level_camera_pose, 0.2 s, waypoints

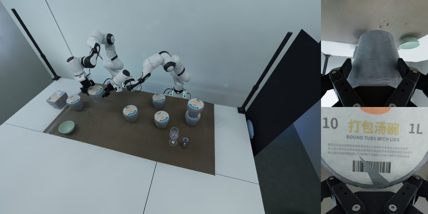R -662 927 1040, 22 97 -10, -34 -2 -94, 88. L -547 932 1032, -75 66 -4, 6 1 -100, 88. Camera 1171, 0 74 68, 100 0 0
R335732510522597490466498406088 L363733508425566496506501400088

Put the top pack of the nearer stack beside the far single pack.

R325734509525597493472500404088 L347736506418556490512500401088
